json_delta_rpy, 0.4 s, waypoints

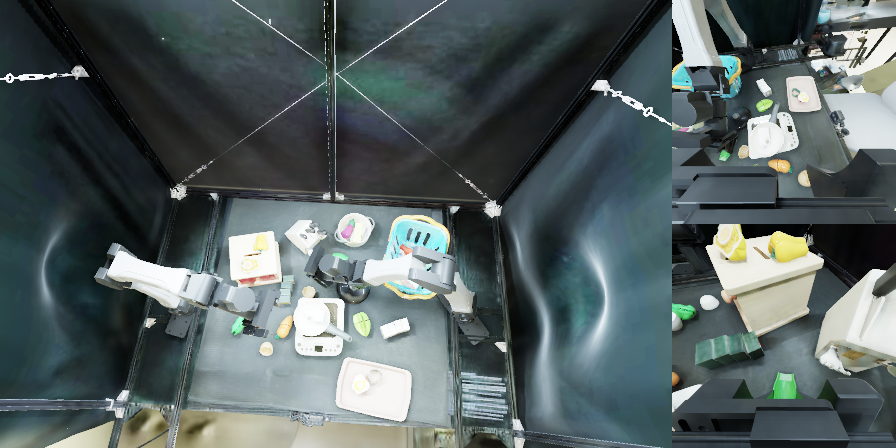R 123 31 13, 28 73 -63, 94 -34 2, 32. L -75 134 229, -16 -73 -67, -97 23 -2, 73. Camera -287 -57 1385, 40 2 -92, 3 -100 -1

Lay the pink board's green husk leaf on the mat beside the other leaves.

{"right": {"position": {"x": 4.3, "y": 9.8, "z": 5.4}, "rotation": {"roll": 1.8, "pitch": -0.1, "yaw": 0.2}, "grip": 0.34}, "left": {"position": {"x": 0.0, "y": 0.1, "z": -0.3}, "rotation": {"roll": 0.1, "pitch": 0.0, "yaw": 0.0}}}
